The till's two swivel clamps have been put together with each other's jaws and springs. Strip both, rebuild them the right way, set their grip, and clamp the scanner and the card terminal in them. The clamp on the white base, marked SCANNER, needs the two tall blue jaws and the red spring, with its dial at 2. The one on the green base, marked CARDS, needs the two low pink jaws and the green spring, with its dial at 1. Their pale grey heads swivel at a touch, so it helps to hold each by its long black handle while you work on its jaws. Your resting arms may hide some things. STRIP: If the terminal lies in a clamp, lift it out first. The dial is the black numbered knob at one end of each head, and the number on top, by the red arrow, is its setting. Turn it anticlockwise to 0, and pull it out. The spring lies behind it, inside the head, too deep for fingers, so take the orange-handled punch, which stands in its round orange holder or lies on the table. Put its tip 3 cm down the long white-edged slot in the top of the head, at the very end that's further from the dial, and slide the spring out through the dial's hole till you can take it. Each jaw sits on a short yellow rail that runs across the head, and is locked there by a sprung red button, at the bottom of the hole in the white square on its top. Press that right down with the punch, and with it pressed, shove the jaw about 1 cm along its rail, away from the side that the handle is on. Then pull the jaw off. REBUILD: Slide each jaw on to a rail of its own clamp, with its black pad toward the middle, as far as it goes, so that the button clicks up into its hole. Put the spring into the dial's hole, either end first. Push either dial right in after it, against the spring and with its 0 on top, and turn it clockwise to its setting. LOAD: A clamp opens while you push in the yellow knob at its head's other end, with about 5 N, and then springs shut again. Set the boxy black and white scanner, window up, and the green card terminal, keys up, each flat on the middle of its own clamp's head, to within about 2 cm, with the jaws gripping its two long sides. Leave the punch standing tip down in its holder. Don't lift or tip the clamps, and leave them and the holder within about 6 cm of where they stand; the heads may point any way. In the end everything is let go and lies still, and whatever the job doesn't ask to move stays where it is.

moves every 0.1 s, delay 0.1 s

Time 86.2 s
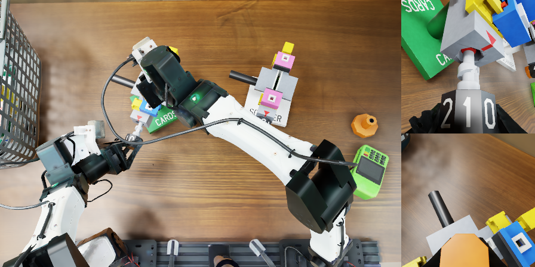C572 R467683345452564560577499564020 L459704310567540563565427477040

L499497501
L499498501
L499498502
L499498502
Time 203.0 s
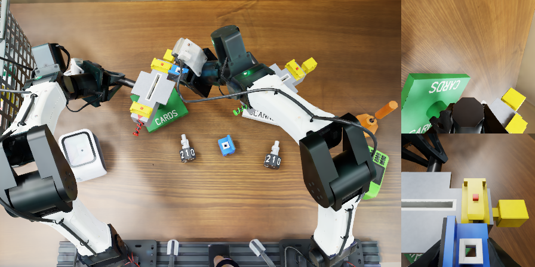C572 R483696351423556530536499593034 L447704355556567549527429566020

R504490501
R504491501
R504490502
R503492501
R501495501
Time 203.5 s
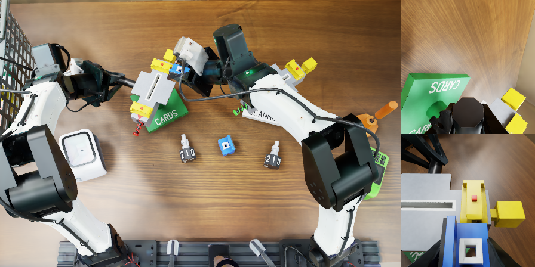C572 R484694352422555530535499593034 L447704355556567549527429566020

hold
hold
hold
hold
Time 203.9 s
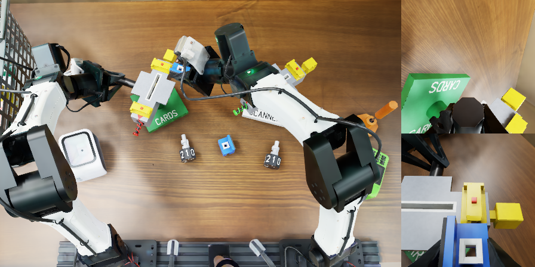C572 R484693351422555530535499594034 L447704355556567549527429566020

R509497497500501500490
R518494494
R529487489500503499490 L500500500500500500536
R534482486500504499490 L500500500500500500536
R531483486500504500490 L499496503500498499521
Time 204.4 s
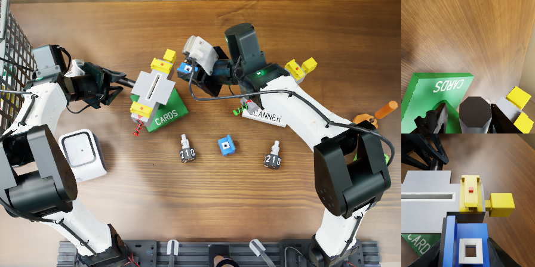C572 R494688348423554533538498592034 L447706353556568547531430564055

R531484486500504500490 L498493507500496498500
R532487485498504499490 L498493506500496498500
R532489485498504499490 L499494506500496498500
R532486486499504500490 L494487502500497499500
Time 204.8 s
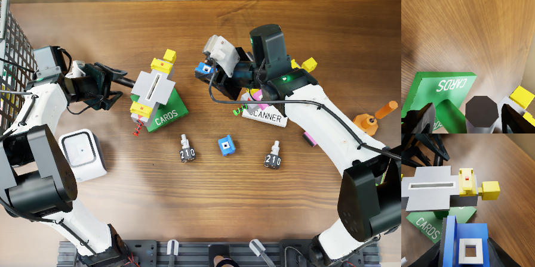C572 R503681344425554537543498590034 L447706353556568548529430565056

R533486485499504500490 L490481496
R527491487499503500490 L488478496
R520494490499502500490 L485465495505501501506
R515499491498502499490 L484456491506502502506
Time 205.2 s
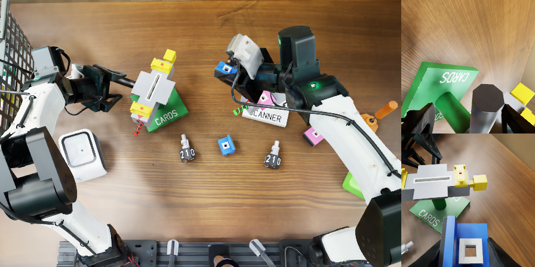C572 R513674341426553541547497588034 L446704350557569544526434570059

R512502492497501499490 L486456492508503502500
R507504495 L494452493509506502500
R503506497 L503452491508508500500
R501509498 L508449490508509500500
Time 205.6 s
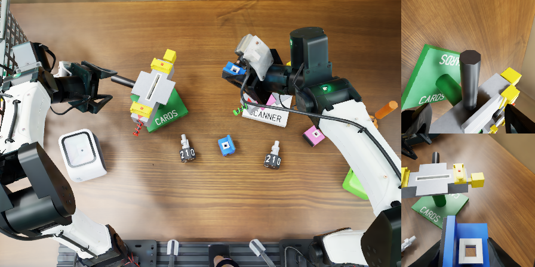C572 R516672339426553542548497588034 L444693344558570542529435570061

R501509498 L505458496509507500500
R501509498 L517467502509508500500
R501509498 L530475505506510500500
R501508499 L541478505504511499500
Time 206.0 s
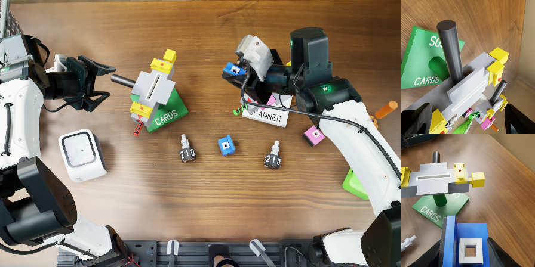C572 R516673339426554541548498588034 L450683343560569539536432564061

R500506500 L533480505504509499500
R500505500 L532485506503506499500
R500504500 L535488509503505499500
R500504500 L542490512503506499500
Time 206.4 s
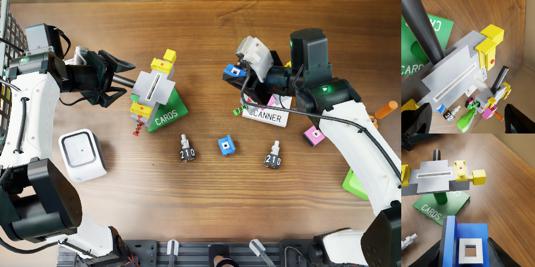C572 R516674339427554541548499588034 L462681344564568535541431559061

R500503501 L532491510502504499500
R499503501 L529494511501503499500
R499502501 L532499514501503500500
R500502501 L539502516500505500500
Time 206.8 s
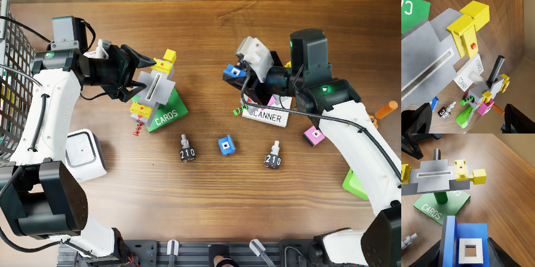C572 R516674338427554541548499588034 L472679346566567533544429555061

R500502501 L531506513498503500500
L529509514498503500500
L531508516499503500500
L539509518499504500500
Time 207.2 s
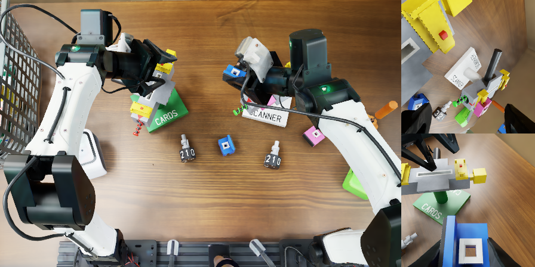C572 R516675339427555540548499588034 L484681349568567529547429553061

L531508514499503500500
L530509515499503500500
L531510517499503501500
L538511519500504501500
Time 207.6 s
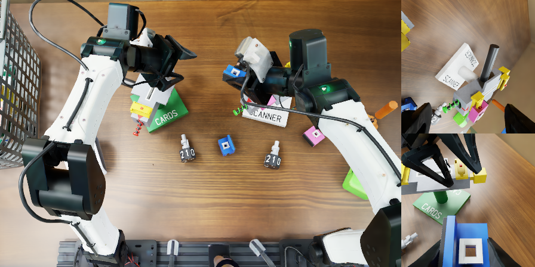C572 R516675339427555540548499588034 L497683353570567525550429550061

L531511514499503500500
L530512515499503500500
L532513518499504500500
L538515520500506500500
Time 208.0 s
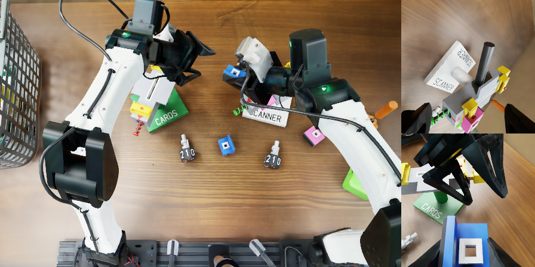C572 R516675339427555540548499588034 L506685356571567522552430548061

L531514514499505501500
L528516513499505501500
L526515515499505501500
L526517515499505501500
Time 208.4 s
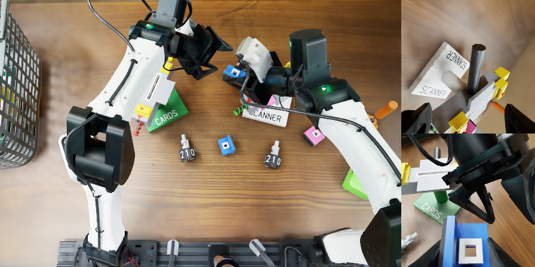C572 R516675339427555540548499588034 L517689361572567517555430544061

L524519511499506501500
L520517509500505501500
L515514509500505500500
L512513507500505500500
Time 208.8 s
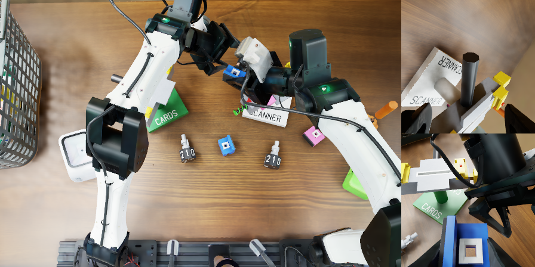C572 R516675339427555540548499588034 L523692364572568514557430543061

L510513506500505500500
L510513504500506500500
L511513503500506500500
L511513503501506499500
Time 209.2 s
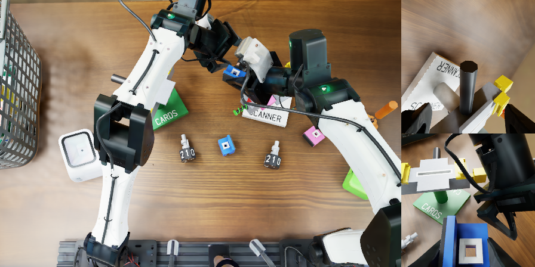C572 R516675339427555540548499588034 L524694366572569512559431542061

L511512503500506499500
L508510501500505499500
L507508500500504498500
L506507498500504498500
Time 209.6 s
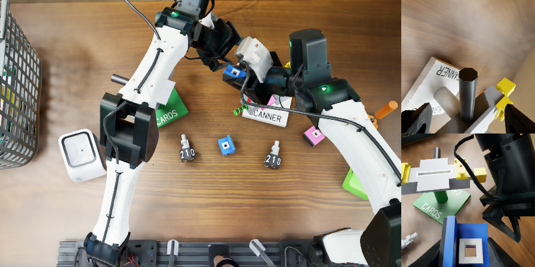C572 R516675339427555540548499588034 L525695367572569511560431540061

L506507498499504498500
L506507498500503498500
L506507499499503498500
L505507498
